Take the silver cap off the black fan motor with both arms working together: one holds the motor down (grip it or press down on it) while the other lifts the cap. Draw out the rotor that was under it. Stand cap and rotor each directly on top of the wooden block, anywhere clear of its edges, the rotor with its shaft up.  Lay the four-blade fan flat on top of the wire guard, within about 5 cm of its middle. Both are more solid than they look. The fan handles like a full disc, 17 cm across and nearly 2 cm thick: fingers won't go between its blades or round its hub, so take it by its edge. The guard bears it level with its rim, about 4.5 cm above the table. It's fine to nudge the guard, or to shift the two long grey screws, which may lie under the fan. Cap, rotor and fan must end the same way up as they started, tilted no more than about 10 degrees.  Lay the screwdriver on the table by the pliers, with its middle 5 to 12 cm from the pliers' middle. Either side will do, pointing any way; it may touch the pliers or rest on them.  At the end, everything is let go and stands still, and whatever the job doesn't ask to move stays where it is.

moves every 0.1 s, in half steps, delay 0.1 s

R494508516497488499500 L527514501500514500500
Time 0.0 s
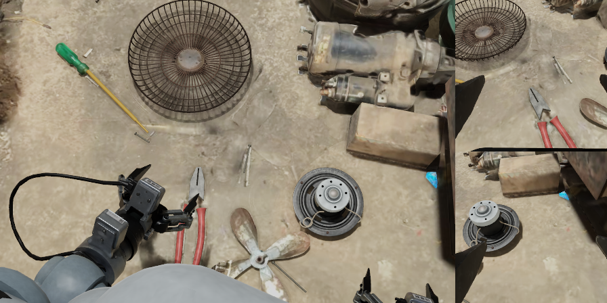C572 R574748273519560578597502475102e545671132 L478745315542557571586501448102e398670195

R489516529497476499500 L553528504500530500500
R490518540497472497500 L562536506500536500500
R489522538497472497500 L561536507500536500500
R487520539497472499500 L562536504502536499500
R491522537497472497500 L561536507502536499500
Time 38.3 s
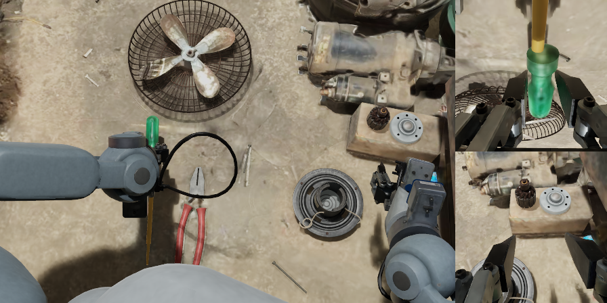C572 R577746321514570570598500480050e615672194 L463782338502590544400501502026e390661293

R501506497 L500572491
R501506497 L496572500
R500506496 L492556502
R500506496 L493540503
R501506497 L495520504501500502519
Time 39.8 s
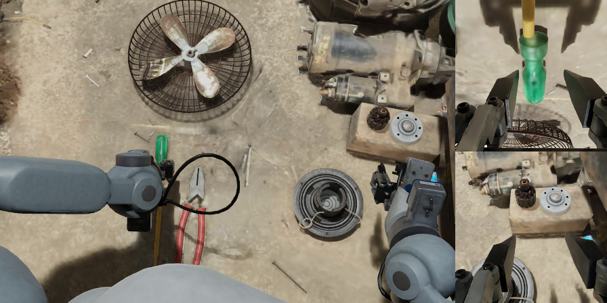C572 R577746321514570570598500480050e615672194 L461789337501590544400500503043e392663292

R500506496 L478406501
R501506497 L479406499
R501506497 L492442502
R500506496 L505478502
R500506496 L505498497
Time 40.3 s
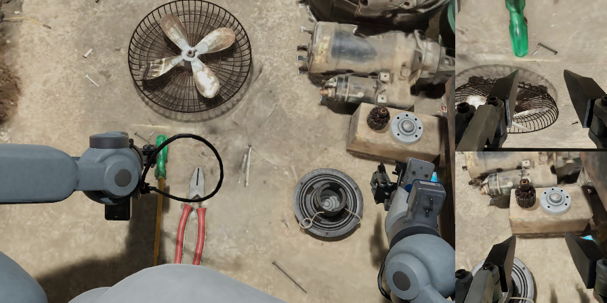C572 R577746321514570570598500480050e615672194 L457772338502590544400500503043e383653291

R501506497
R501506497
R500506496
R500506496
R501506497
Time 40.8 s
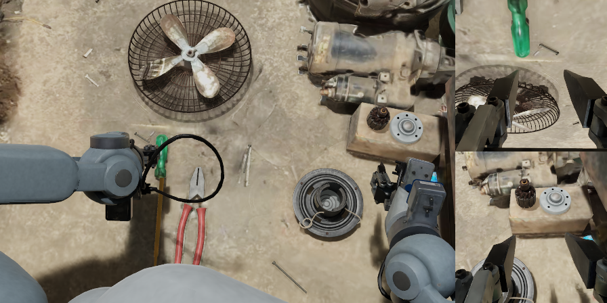C572 R577746321514570570598500480050e615672194 L457772338502590544400500503043e383653291

R501506497
R500506496
R500506496
R501506497
R501506497
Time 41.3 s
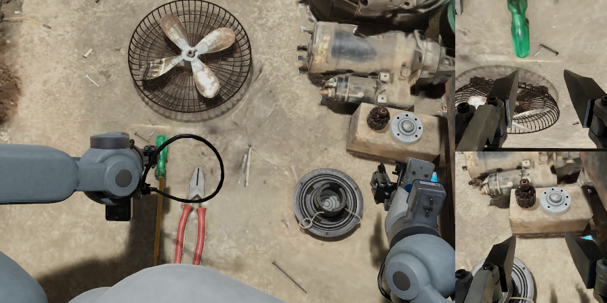C572 R577746321514570570598500480050e615672194 L457772338502590544400500503043e383653291

R500506496
R500506496
R501506497
R501506497
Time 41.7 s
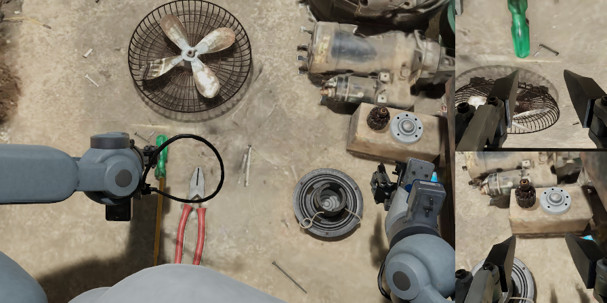C572 R577746321514570570598500480050e615672194 L457772338502590544400500503043e383653291

R500506496
R500506496
R501506497
R501506497
R500506496
R500506496
done
